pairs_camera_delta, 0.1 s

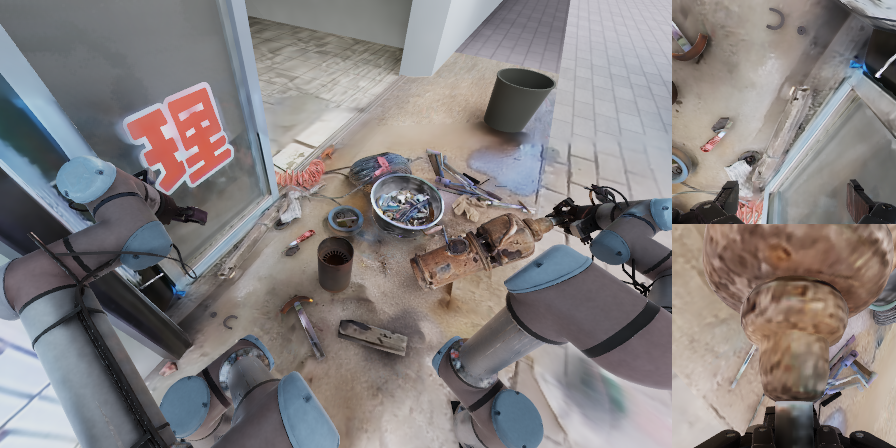R 736 -17 948, -9 2 100, -46 -89 -3, 26. L -395 -9 742, 0 20 98, -100 -4 1, 87. Camera 981, 3 -66 -75

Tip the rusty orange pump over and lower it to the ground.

R: position x=+36 y=+32 z=+47 rotation rx=-1.0 ry=-6.3 rz=+5.3 grip=-26
